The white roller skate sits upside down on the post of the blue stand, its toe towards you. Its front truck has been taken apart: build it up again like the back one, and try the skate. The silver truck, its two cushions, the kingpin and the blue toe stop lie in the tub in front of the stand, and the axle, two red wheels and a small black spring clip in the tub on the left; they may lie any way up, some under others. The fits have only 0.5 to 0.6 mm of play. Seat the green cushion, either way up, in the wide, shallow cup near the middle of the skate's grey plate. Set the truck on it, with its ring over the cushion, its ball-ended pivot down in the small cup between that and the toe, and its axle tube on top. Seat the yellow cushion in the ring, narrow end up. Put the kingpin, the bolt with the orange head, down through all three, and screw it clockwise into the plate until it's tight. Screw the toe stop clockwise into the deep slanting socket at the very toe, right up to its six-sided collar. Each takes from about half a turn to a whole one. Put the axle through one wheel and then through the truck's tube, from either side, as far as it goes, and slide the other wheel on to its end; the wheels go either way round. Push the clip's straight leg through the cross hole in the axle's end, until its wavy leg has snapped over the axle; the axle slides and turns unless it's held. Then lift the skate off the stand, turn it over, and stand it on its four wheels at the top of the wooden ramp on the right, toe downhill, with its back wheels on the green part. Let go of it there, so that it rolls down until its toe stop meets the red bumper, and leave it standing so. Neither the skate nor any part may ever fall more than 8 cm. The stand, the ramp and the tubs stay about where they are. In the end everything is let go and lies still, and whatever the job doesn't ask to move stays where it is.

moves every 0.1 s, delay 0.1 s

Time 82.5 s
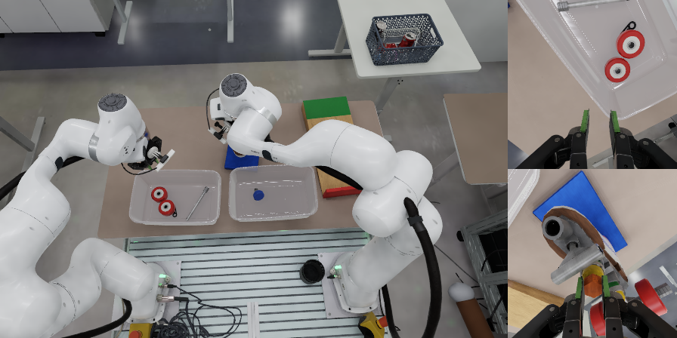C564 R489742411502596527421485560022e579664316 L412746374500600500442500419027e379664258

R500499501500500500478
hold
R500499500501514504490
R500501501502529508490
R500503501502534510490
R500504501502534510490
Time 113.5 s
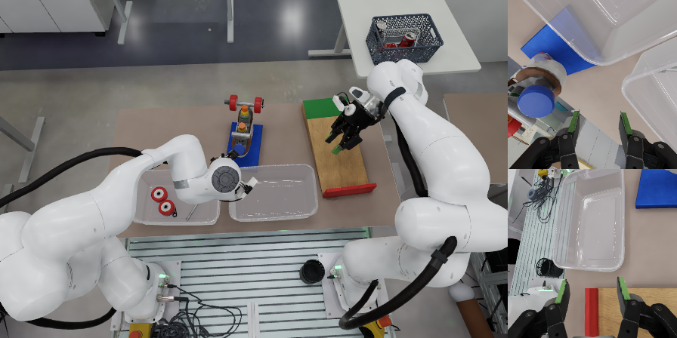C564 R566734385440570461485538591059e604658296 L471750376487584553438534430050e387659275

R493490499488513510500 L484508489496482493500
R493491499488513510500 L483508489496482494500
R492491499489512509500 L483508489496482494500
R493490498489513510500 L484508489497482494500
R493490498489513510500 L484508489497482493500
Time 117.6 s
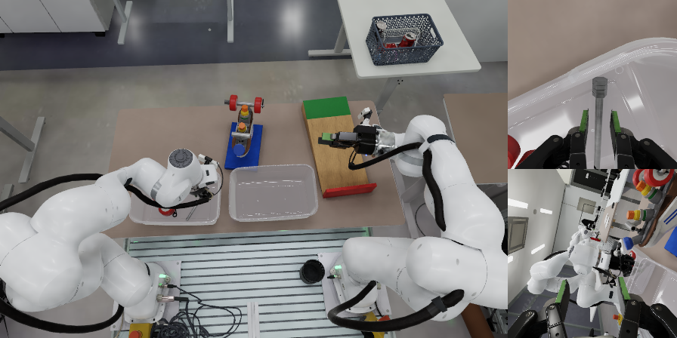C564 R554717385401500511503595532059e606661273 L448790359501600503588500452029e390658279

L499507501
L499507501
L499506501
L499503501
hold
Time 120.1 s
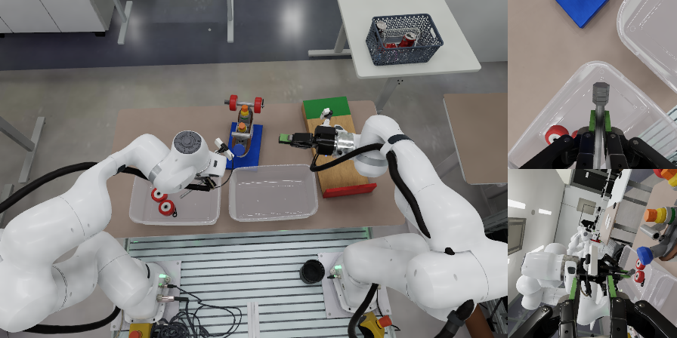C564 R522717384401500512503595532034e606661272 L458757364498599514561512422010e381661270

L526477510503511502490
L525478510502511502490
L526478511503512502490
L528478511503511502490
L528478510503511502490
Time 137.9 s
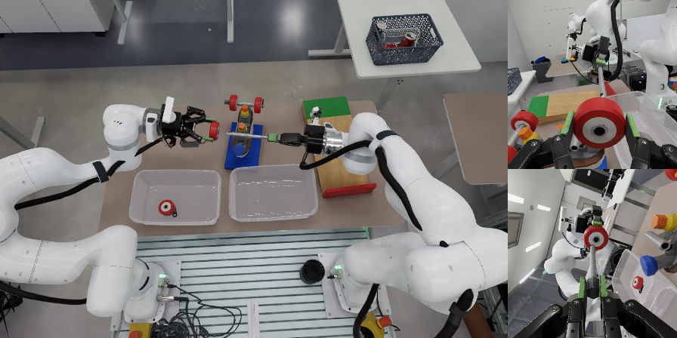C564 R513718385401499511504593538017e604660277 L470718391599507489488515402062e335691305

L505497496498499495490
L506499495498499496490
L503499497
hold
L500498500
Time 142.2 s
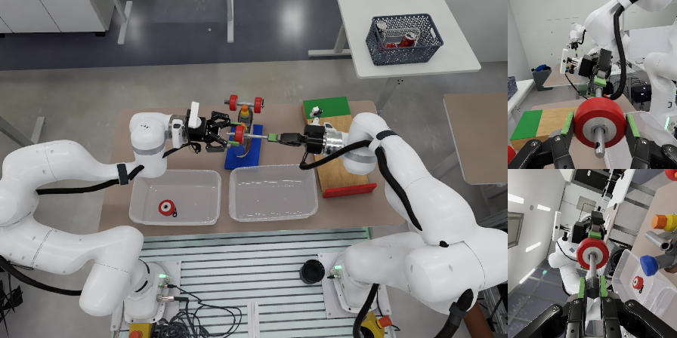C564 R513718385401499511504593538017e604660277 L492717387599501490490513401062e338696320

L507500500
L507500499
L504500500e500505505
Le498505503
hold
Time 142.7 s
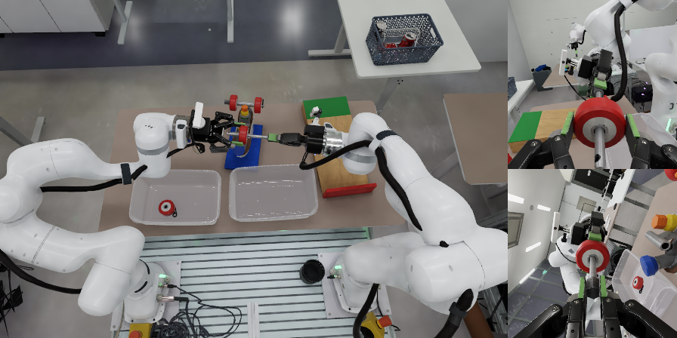C564 R513718385401499511504593538017e604660277 L494717387600501490490513401062e340696322

hold
hold
hold
L500500500500500500518
L499500500500500500518
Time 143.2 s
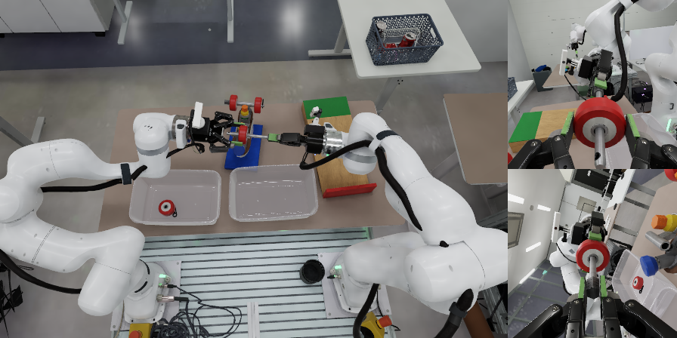C564 R513718385401499511504593538017e604660277 L494717387600500490490513401062e339697322

L499500500500500500518
L500500500500500500511
L485500502
L470500504
L466500503
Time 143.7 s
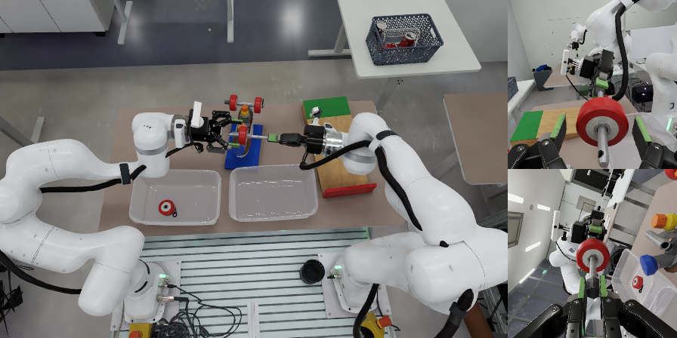C564 R513718385401500511504593538017e604660277 L491717388600500491491513401080e338698321

L468501501
L472501502e487506482
L473500504e488507484
L475509496499499507500
L483520489498497515500
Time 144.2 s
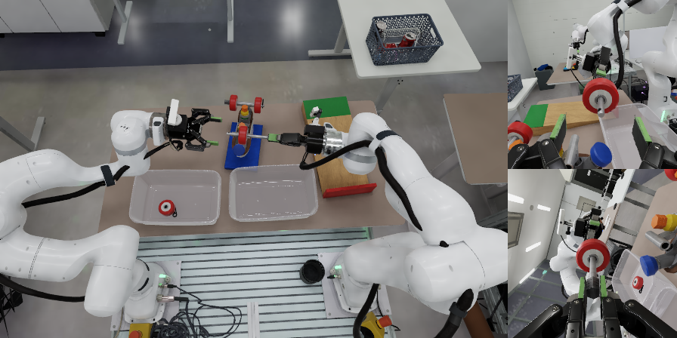C564 R513718385401500511504593538017e604659277 L475717389600501491491512401080e332697308

R511510504 L487522487498497519500
R522520509 L486517489498497516500
R527525510 L487514491498498512500
R525523509 L488515491498497512500
R523522508500500500490 L488516491498497513500
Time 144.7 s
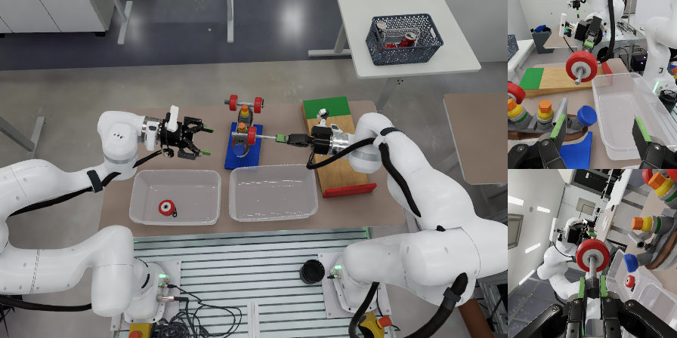C564 R521725389401499512504593538017e604658283 L468726384596527495494506400080e337685293

R525522509 L487516491498497513500
R525523509 L487515491497498513500
R525522509 L487516491497498513500
R524522509 L488515492498498513500
R518523510500500500490 L485518490498497516500
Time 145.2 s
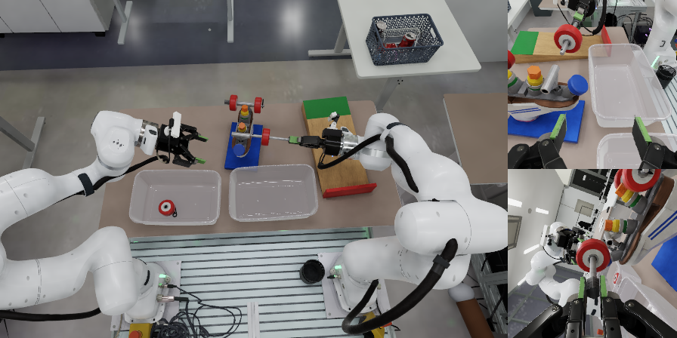C564 R534737395401499513504593537017e603658296 L462734380588548498498500400080e345677281

R512525512 L482522488497496519500
R505516508 L480523487497496520500e519489475
R501505502 L481522487497496519500e517491479
R500497498 L481522488497496519500
R500499497 L480523488497496520500
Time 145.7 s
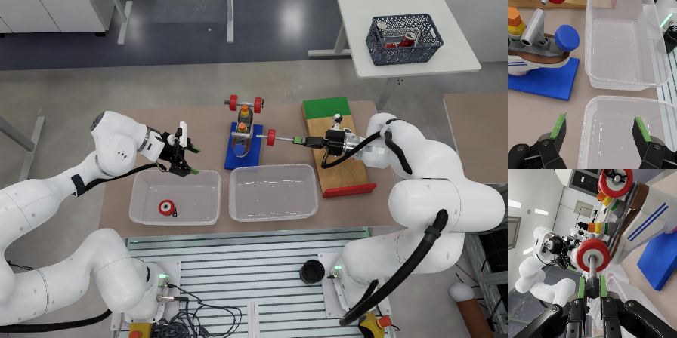C564 R538744399401499513504593538017e603658307 L453744373568573500506494400080e354672270

R500502498 L481523488497496520500
L481522488497496519500
L480522488497496519500
L480522488497496519500
L481521488497496519500
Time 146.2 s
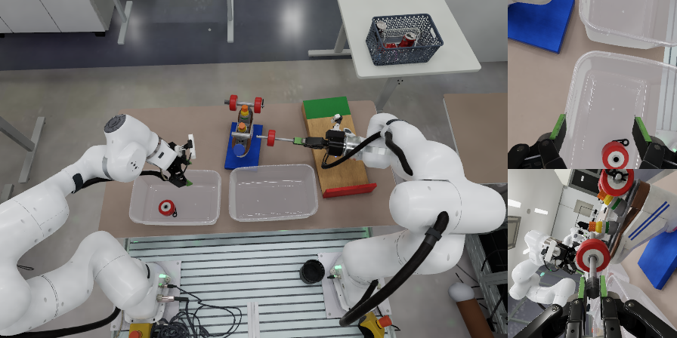C564 R538744398401499513504593537017e603658306 L443756367539592498516491402080e364667264

L481521488497496519500
L481522488497496520500
L481522489497496520500
L481521489497496519500
L480521489496496519500
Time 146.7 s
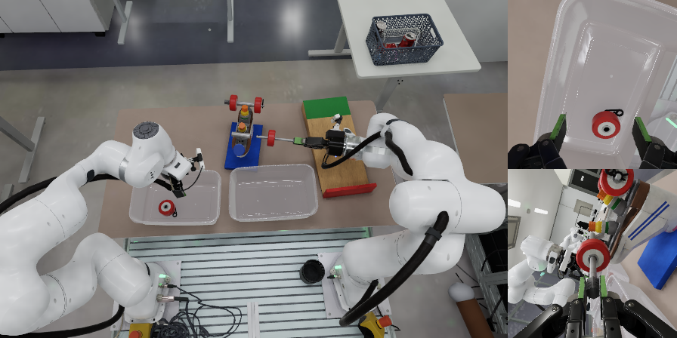C564 R538744398401499513504593537017e603658306 L434767360505600493526492404080e374663265

L481520488497496519500
L482521489497496519500
L490511494498497511500
L490510495498498510500
L488510494498497510500
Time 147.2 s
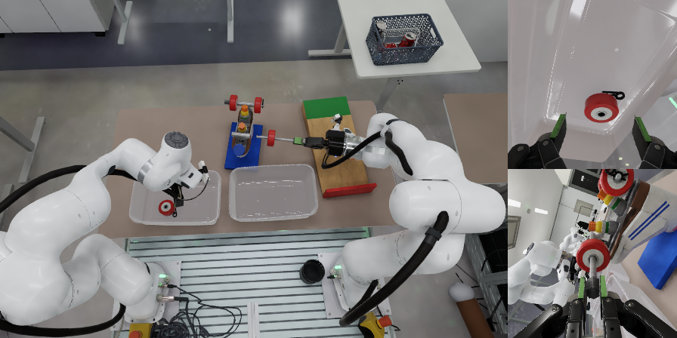C564 R538744398401499513504593537017e603658306 L426776354478597487534495406080e384660271

L488514491498498512500
L495509497499499506500
L494504497499499506500
L493504496498498506500
L494507496498499507500
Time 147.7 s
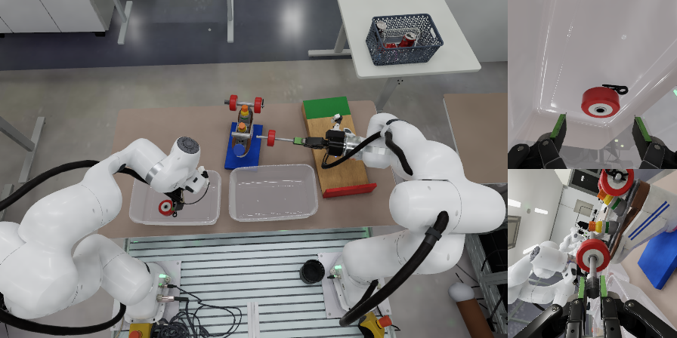C564 R538744398401499513504593537017e603658306 L421780351464592484537498407080e388659275

L496507498499499505500
L495505497499499505500
L495504497499499505500
L495505497498499505500
L497504498499499503500
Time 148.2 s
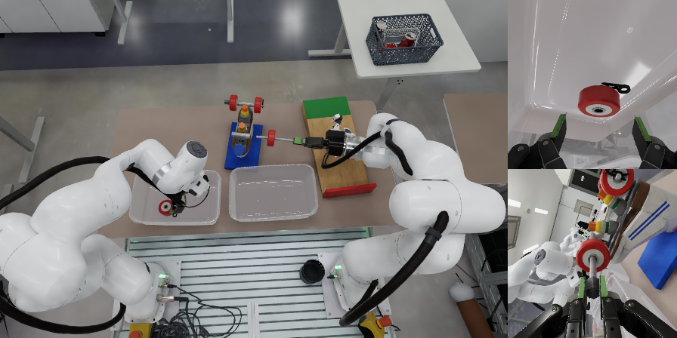C564 R538744398401499513504593537017e603658306 L419782350457588482539500408080e392658278

L499501500
L500500500
hold
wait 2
L496507498499500497500
L493512497499500495500
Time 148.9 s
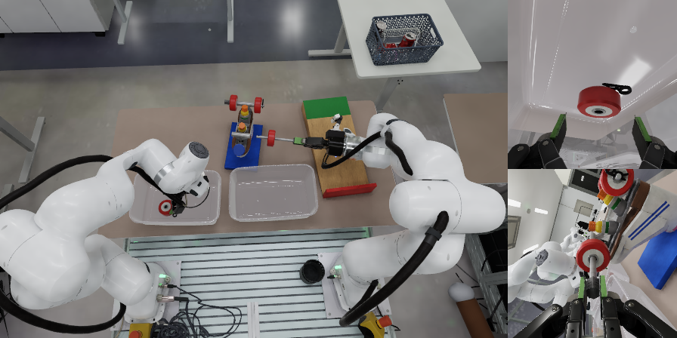C564 R538744398401499513504593537017e603658306 L419784349455587481540500408080e393658280

L492514497500500494500
L496507498500500497500
L498505499
L497506499
L496509499
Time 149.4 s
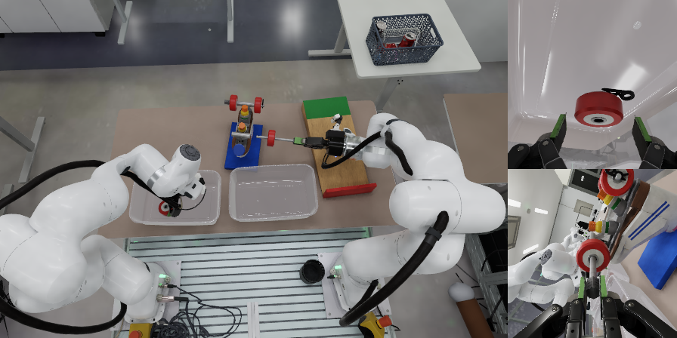C564 R538744398401499513504593537017e603658306 L416788348460589480540498408080e391658279

L497508500
L497507500
L497507499
L498506499
L499503500
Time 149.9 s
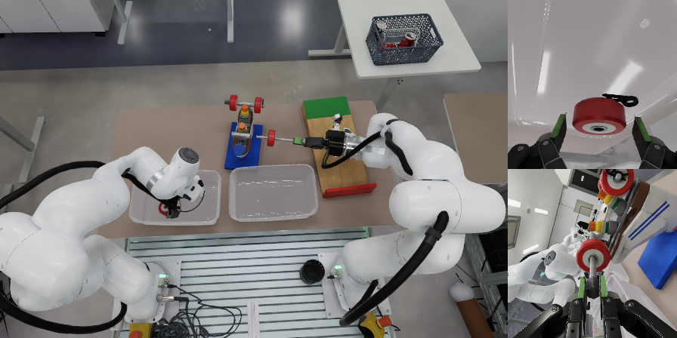C564 R538744398401499513504593537017e603658306 L414791347460589480540497408080e392658280

hold
L500500501500500499460
L500500501500500499460
L500500501500500500460
L500500500500500500460
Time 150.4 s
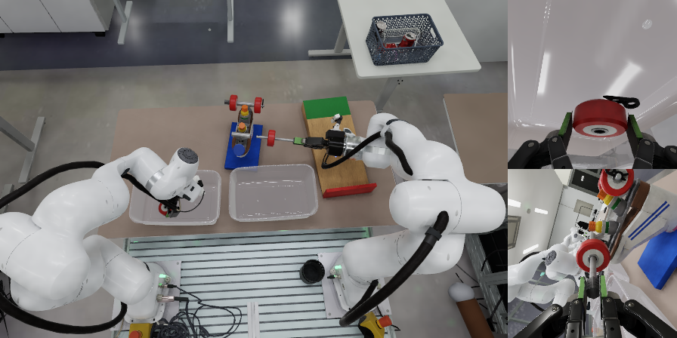C564 R538744398401499513504593537017e603658306 L414792348460590480540497408064e392658280

L500500500500500500460
L500500500500500500460
R497500501 L503486501499500498460
R494500501 L506471502499500496490
R493500502500499500490 L506466501499500496490
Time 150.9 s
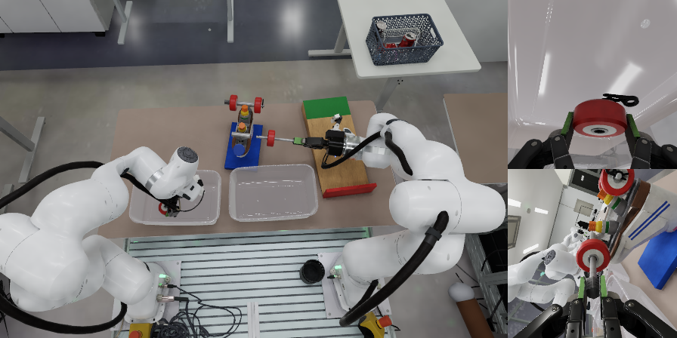C564 R537744398401499512504593537017e603658306 L415789348462590480540497408062e391658279

R492500502 L512471502497501491490
R492500503 L520477505496502486490
R493500502 L516481506497501488490
R497501501 L515478504497501489490
L521478504496502486490
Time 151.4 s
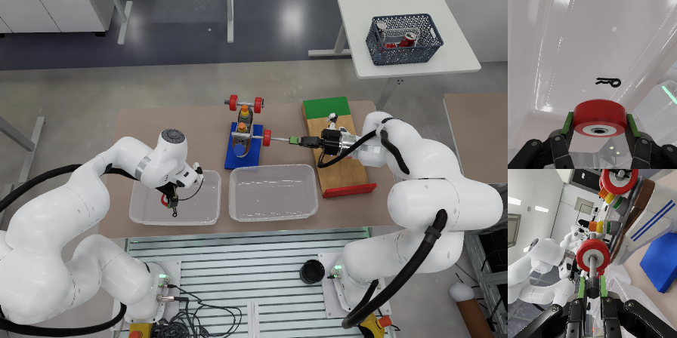C564 R534744399401499511504593538017e602659307 L421776351478595478536487408062e384660271

L517480507497501488490
L514480505497501488490
L521479506497502485490
L517481507498502488490
L515482508498502489490
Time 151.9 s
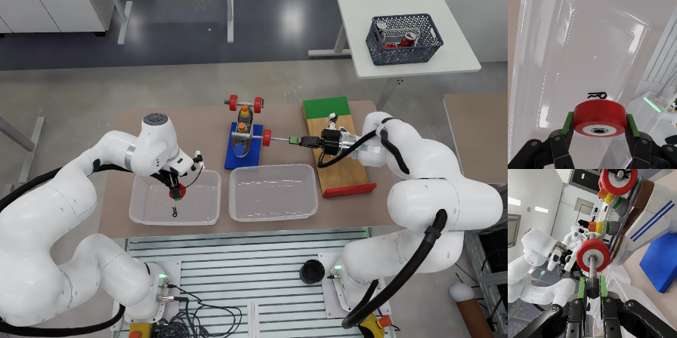C564 R534744399401499512504593537017e602659307 L431765355500597474529475408062e380661271

L521481512498502484490
L515484511499501488490
L512488514499501489490
L519489518498502485490
L521485531498502480490
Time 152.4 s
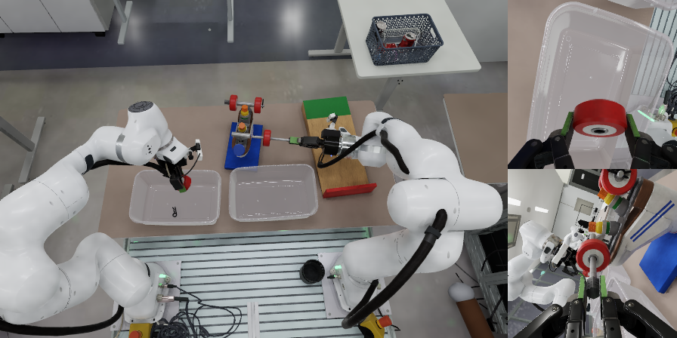C564 R534744399401499512504593537017e602659307 L438758361521594473520469407062e378661273

L517488532499502482490
L514494519500501489490
L512496520500501489490
L515493525500501485490
L512494525500501487490
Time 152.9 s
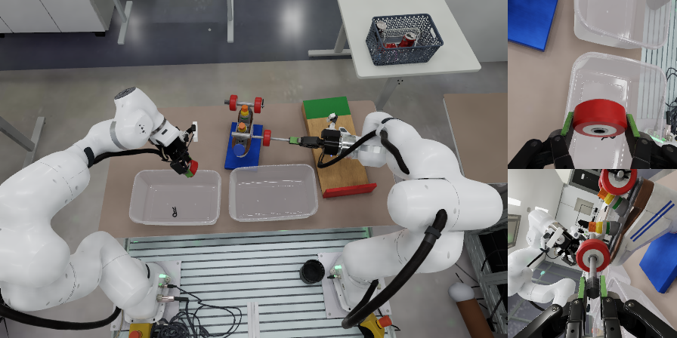C564 R534744399401499512504593537017e602659307 L445753374545585472509465407062e381660283

L512496524500501489490
L516492526501501485490
L510495524501500487490
L511497523501501488490
L516492527501501485490
